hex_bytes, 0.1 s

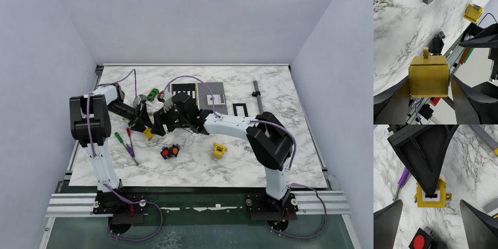R -123 734 406, -85 48 24, 45 39 80, 76. L -167 767 411, 81 57 -14, 59 -81 9, 50. Camera 840, 0 87 49, 100 0 0

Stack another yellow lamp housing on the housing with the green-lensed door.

7EE80484C7F37E28041CD800800800800800800E71
